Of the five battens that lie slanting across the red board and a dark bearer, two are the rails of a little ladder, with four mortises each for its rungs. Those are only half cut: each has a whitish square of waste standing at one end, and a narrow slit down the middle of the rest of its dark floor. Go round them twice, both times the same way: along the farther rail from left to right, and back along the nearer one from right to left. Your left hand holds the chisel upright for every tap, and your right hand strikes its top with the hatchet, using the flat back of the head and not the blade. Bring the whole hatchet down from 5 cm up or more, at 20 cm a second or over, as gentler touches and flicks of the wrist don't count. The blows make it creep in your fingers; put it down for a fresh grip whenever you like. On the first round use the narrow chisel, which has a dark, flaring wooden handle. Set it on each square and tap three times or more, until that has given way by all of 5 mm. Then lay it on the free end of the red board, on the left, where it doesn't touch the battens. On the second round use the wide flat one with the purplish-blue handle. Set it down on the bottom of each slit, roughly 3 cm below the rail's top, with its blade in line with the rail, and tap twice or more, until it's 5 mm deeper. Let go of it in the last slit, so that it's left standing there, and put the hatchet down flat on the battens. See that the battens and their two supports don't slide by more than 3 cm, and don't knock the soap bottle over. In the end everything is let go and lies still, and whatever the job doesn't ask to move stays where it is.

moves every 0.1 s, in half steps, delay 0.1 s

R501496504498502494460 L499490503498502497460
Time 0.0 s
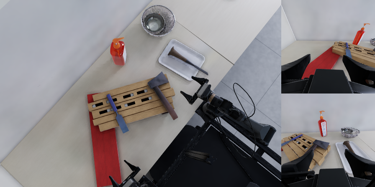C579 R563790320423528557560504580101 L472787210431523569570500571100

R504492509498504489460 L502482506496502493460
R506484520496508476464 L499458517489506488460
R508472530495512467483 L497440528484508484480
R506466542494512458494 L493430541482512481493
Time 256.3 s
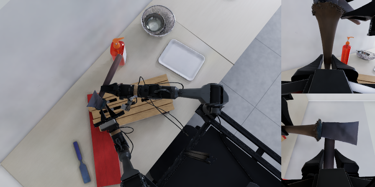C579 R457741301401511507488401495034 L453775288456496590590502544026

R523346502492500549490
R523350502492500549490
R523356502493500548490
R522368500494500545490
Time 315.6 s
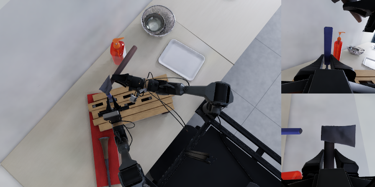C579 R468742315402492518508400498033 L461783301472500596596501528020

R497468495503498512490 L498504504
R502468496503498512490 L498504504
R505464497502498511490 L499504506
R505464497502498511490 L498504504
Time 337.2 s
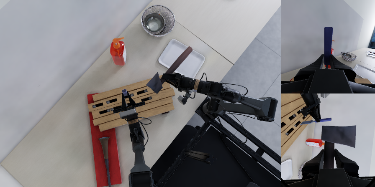C579 R527743316410529532472404507034 L481769304471491595596499529020

L500518507
L500516507
L500516507
L501514504
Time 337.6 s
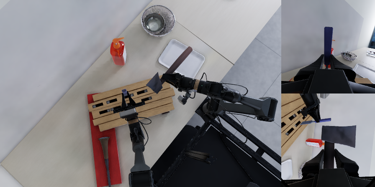C579 R527743316410529532472404507034 L481770304471491595596499529020

L499510503
L501506502
hold
hold
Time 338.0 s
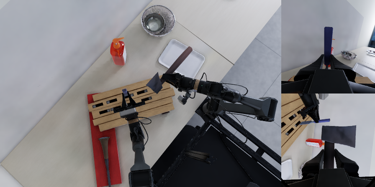C579 R527743316410529532472404507034 L481772305472493596596499528020

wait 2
R489496502499498503490
R481492503501498504490
R456484506504496509490 L498504501
R435480510506496516490 L497508502497500499490
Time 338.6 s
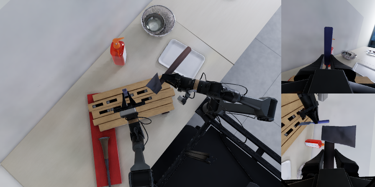C579 R525742316409527531474404507034 L481772305472493596596499528020

R418474511507494522490 L498516504
R413468510509494525490 L496522505494500499490
R412466509510494529490 L496530508494500499490
R412466509508494530490 L496532508494498499490
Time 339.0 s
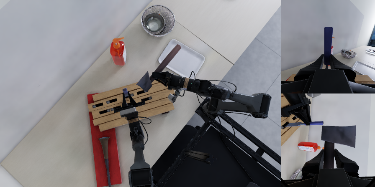C579 R513741318406518529482402502034 L482775306473495596596499527020

R441470506506496523490 L496522505
R447474504506496523490 L498516504497498499490
R452476503506496523490 L495512503497498499490
R450476505507496524490 L495512503
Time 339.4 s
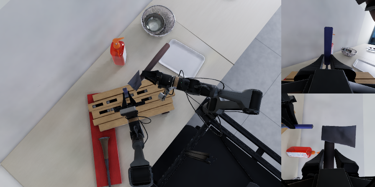C579 R502740319404507527493400499034 L481779307473498596596500527020

R463478503505498518490 L494512502
R471478503504498517490 L496510501
R475478502504500517490 L496508501498498501490
R478478503504500517490 L496504501
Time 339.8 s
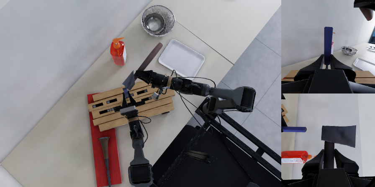C579 R495740319403499525500400496034 L481781307473500596596500527020

R479480502504500514490 L496504501
R483480504502500513490 L496504501
R486480504502500513490 L498504501500498500490
R486480504502500513490 L496504501
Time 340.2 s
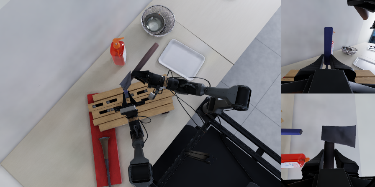C579 R491740319403494524505400495034 L481782308473500596596500527020

R488480503502500513490 L496506501498498501490
R492480503502500511490 L496506501
R498480501501502509490 L497506499
R501478502500502507490 L497504499
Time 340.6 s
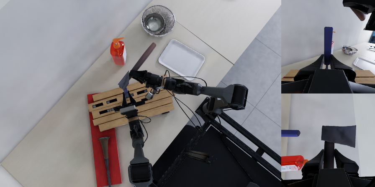C579 R488741320403490524509401494034 L481783308473500596596500527020

R503478501502502506490 L496504501
R503480505 L496506501
R503480505 L496506501
R503484505 L497506499
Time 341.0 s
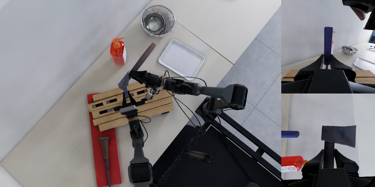C579 R488740319403489524510401493034 L481782308473500596596500527020

R504488502 L497504499
R503492501 L497504499
L497504499
L499504498
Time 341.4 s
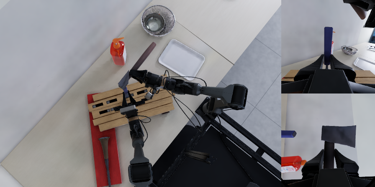C579 R488739320404487524511401493034 L481782308473500596596500527020

L499504498
L499504498
hold
hold
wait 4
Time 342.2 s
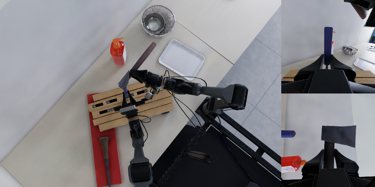C579 R488738320404487524512401493034 L481783308472500596596500528020

hold
R491558504497500488490
R483658507490500468490
R484706508488500457490
R488678508489500462490
R495616503492500474490
R500550500498500487490
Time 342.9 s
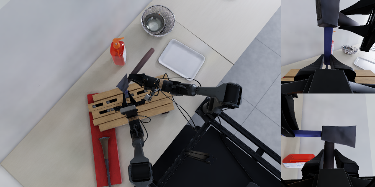C579 R487758320403501525499400499034 L481784308472501596596501528020

R500544500501500487490 L500494500
R500546500501500487490 L500494500
R501546502501500487490 L499494498
R501542502501500487490 L500496500
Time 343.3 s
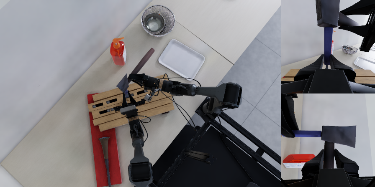C579 R487758320403500525499400499034 L481784308472501596596501528020

R500542500499500488490 L500496500
R500540500499500488490 L500496500
R500536500499500488490 L500496500
R500536500499500488490
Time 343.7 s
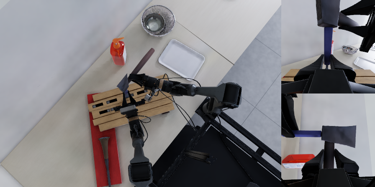C579 R487758320403499525500400498034 L481784308472501596596501528020

R500534500499500488490
R500532500499500488490
R500530500499500488490
R500530500499500488490
R500528500501500490490
R500526500501500490490
R500524500501500490490
R500524500501500490490
R500522500500500493490
R500520500500500493490
R500518500500500493490
R500518500500500493490
R500516500500500493490
R500516500501500494490
R500516500501500494490
R500514500
R500514500
R500514500
R500514500
R500514500
R500512500
R500514500
R500514500
R500514500
R500514500
R500486500503500501490 L500504500
R500456500503500508490 L500510500
R503430498503500512490 L500508500
R506408498505500518490 L500508500
R506394498507500524490 L500508500
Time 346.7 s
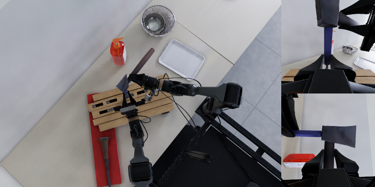C579 R487758320403502525497400498034 L481784308472501596596501528020

R509382499507500532490 L500508500
R509382499506500534490 L500506500
R511372498504500538490 L500506500
R513366498503500541490 L498506501
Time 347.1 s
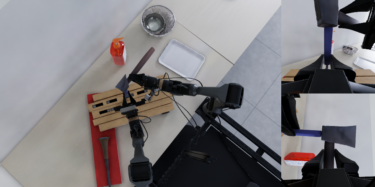C579 R487757320403506525493400496034 L481784308472501596596501528020

R513360498505500543490 L498506501
R515356497504500545490 L498506501
R515356497502500547490 L497506499
R515352497502500547490 L497504499
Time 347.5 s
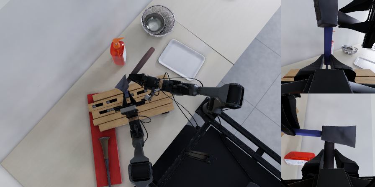C579 R487757320403507525492400495034 L481784308473500596596501527020

R515352497501500548490 L497504499
R515354497501498548490 L497504499
R515354497502498549490 L497504499
R516354499500500550490 L497504499
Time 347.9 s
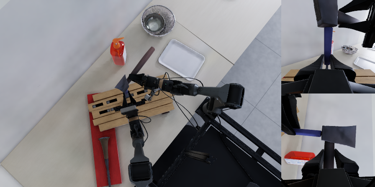C579 R487757320403508525491401495034 L482784308473500596596502527020

R515354497500500550490 L498504501
R515354497502500549490 L497504499
R515352497502500549490
R515352497502500549490
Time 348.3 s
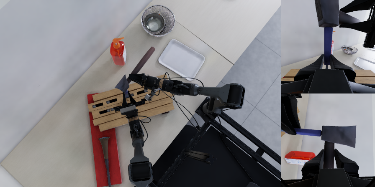C579 R488756320403508525490401495034 L481784308472500596596500528020

R515358497502498549490 L506504501
R513368498501498548490 L506504501
R513380498501500545490 L506502501
R511386498501500545490 L506502501
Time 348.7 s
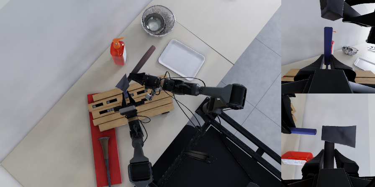C579 R488752320403506524493400494034 L480784308472500596596499528020

R511386498502500542490 L506502501
R511386498500500543490 L506502501
R511386498501500545490 L504502499
R512394497502498542490
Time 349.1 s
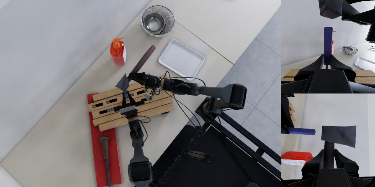C579 R488750320403504525494400494034 L481784308472500596596501528020

R511412495503498537490
R509434496502498528490
R506460498503500519490
R502480499505500511490
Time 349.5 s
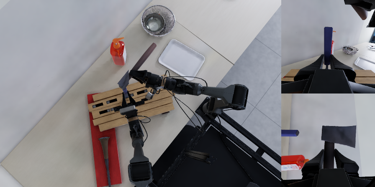C579 R488740320403491525508400495034 L481784308472500596596501528020

R500492500503500505490
hold
R498504501
R498506501
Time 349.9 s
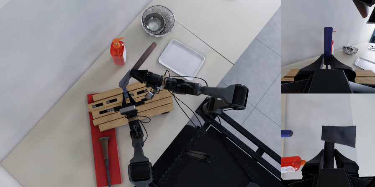C579 R489737320404487524512401494034 L481784308472500596596501528020

R498506501
R498504501
R498504501
R498504501
R498504501
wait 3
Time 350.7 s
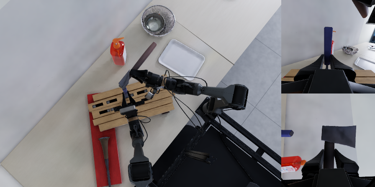C579 R489738320404487524512401494034 L481784308472500596596501528020

R489556502498500489490
R482658505492500467490
R484702506490500456490
R491666504490500463490
R498596501494500477490
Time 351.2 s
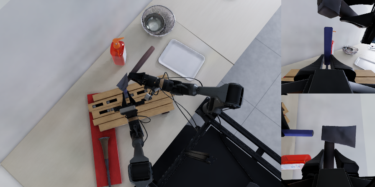C579 R487755320403499525501400498034 L481784308472500596596501528020

R502540499502500489490
R502540499501500487490
R502540499501500487490
R502540499501500487490
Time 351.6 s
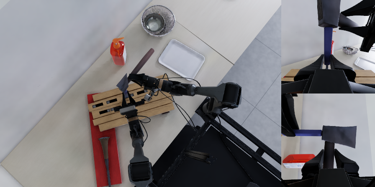C579 R487758321403500525499400499034 L481784308472500596596501528020

R502538499501500487490
R502536499499500488490
R502536499499500488490
R501534497499500488490
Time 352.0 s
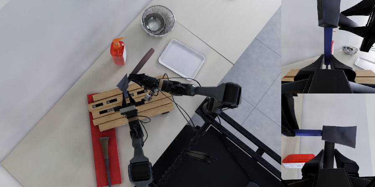C579 R487758321403500525500400498034 L481784308472500596596501528020

R501532497499500488490
R499530498499500488490
R501530497499500488490
R501528497501500490490
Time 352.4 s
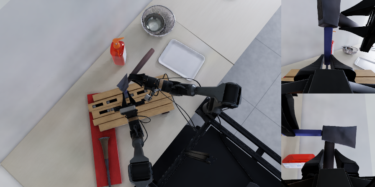C579 R487758321403500525500400498034 L481784308472500596596501528020

R500526500501500490490
R500526500501500490490
R502524499499498491490
R502522499499500491490
R500522500499500491490
R500520500500500493490
R500518500500500493490
R500518500500500493490
R500516500500500493490
R500516500
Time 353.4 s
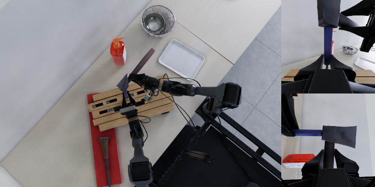C579 R487758321403500525500400498034 L481784308472500596596501528020

R500516500
R499514498
R500514500
R500512500
R499512498
R500512500
R500512500
R499512498
R499512498
R500512500
R500512500
R499512498
R499496498503500501490
R499478498502500503490
R502448499504500509490
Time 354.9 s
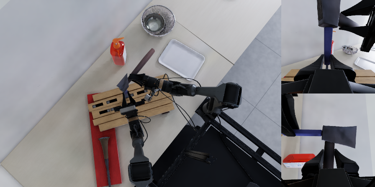C579 R487758321403500525499400498034 L481784308472500596596501528020

R504420499506500516490 L500498500
R504396499507500524490
R509370499508500533490 L500492500504500499490
R514348500508500540490 L500486500506500498490
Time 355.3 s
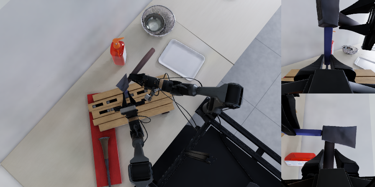C579 R487758321403505525494400498034 L481784308472500596596502528020

R514352500508500540490 L500486500
R514356500507500543490 L500488500
R519328499507500553490 L497482499509500499490
R519328499507500553490 L497482499509500499490
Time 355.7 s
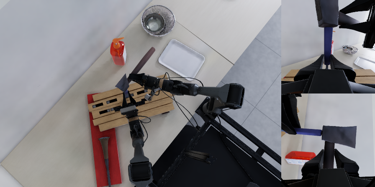C579 R488757320404508525491401496034 L481784308472500596596502528020

R519332499505500554490 L498482501508500497490
R518334502503500555490 L497482499508500497490
R518334502503500555490 L497482499508500497490
R518334502503500555490 L497482499508500497490
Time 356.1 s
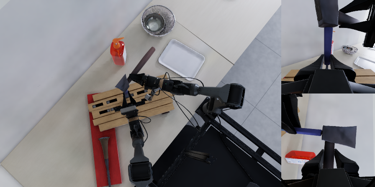C579 R488757320404509525490401494034 L481784308473500596596502527020

R517334501502500557490 L496482501508498497490
R517340501501500555490 L497484499506498498490
R513348498501500555490 L500484500506500501490
R512360497503500551490 L501484502505500504490
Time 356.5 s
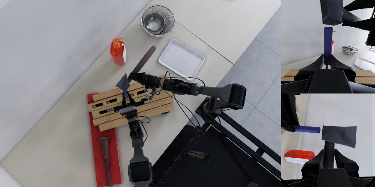C579 R488753321404507525491401495034 L480784307472500596596500528020

R520360501506502549490 L502472499508500504490
R529368507507504543490 L501458494511500505490
R524400508507504532490 L501458494511500505490
R523428513503504519490 L503450493513500506490
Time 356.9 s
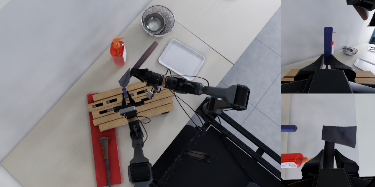C579 R490736322404491526508401493034 L480782307472498596596499528020

R521450517500506507490 L503446491513500506490
R522472519497508495490 L503436486515500504490
R523484520497508488490 L503428483516500506490
R525488519497508485490 L503428483516500506490
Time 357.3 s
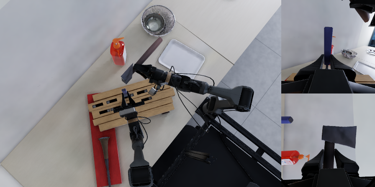C579 R494731324405493530506400495034 L481775305472493596596498528020

R526488521497508485490 L504434485515500504490
R528486517498508487490 L502450489511500505490
R532484515497508488490 L503464493508500504490
R535484513497506488490 L502476496505500504490
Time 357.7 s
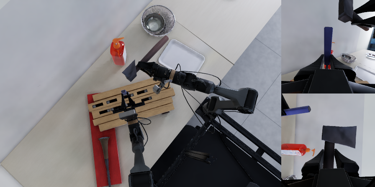C579 R499732327406508534491400499034 L481767303472487595596497528020

R537484512497508488490 L503484498
R538486510496508486490 L503488498
R538490510496508486490 L502488499
R542492508496508486490 L503488501
